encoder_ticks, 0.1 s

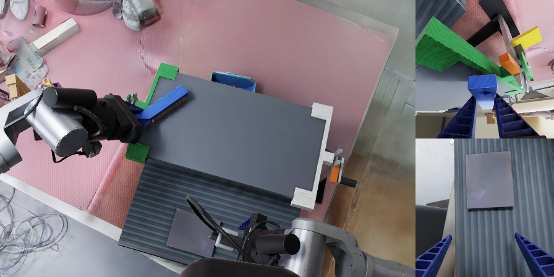R joints -36 -51 53 -140 -54 78 -88, 196 -42 102, 2 46 -89, 98 -16 -7, 103. L joints -71 87 -70 -106 98 40 -80, 466 213 220, 38 -37 -85, 71 70 1, 28. Camera 137 17 1105, 31 4 -95, 13 -99 0
1637,1466,2648,457,1439,2935,1044,103,1238,3034,1251,841,3168,2504,1134,28

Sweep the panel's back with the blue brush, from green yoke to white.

1637,1466,2648,457,1439,2935,1044,103,1229,3023,1246,820,3134,2503,1088,0
